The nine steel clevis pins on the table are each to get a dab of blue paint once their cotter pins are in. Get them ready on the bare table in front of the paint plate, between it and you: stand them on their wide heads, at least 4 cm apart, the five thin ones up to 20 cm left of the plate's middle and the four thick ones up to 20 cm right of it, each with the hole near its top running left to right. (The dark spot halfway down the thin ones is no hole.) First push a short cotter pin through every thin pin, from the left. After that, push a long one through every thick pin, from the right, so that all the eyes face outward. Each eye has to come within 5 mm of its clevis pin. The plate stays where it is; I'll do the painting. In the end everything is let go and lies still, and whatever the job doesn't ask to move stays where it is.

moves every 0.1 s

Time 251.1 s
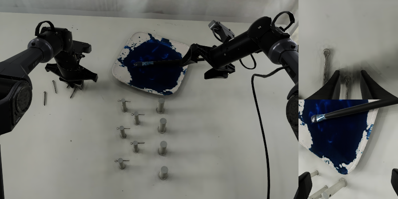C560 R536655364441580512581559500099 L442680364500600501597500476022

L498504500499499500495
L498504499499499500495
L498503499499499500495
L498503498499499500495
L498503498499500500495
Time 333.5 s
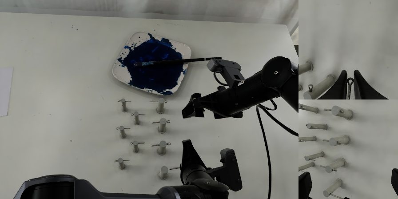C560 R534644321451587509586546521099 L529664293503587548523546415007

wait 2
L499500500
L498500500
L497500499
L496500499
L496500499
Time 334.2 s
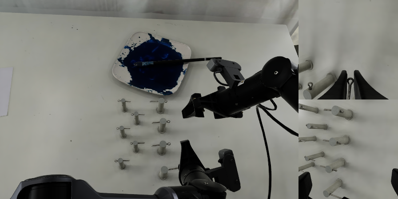C560 R534644321451587509586546521099 L528664293504587548523546414007

L496501500
L496501499
L495501499
L497500499
hold
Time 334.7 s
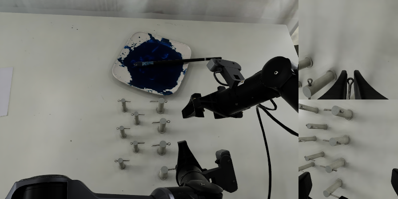C560 R534644321451587509586546521099 L527664292504587548523546414007

hold
hold
L498501500
L497501500
L494501500
L493501499
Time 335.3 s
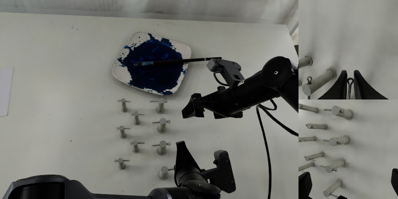C560 R534644321451587509586546521099 L525665292504587548523546414007

L492500499
L492500499
L491500499
L491500499
L491501499
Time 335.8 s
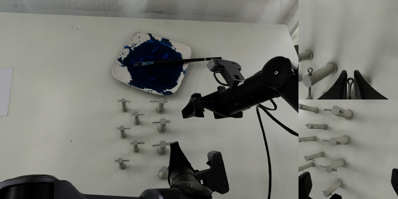C560 R534644321451587509586546521099 L522664291504587548523546414007

L492501498
L495501499
L495501499
L493501499
L495500499
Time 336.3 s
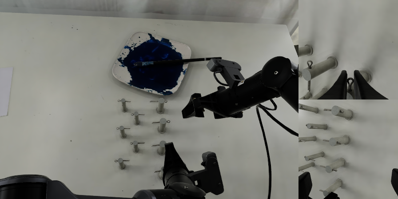C560 R534644321451587509586546521099 L519665291504587548523546415007

L494500499
L493500498
L495501499
L498501499
hold
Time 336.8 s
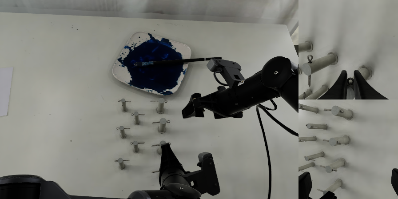C560 R534644321451587509586546521099 L517664291504587549523546415007

hold
hold
R515502503505504496500 L500500500500501501514
R530503507510507493500 L500500500500501500511
R529504506509507493500 L500500500500500500505
R535507508510508491500
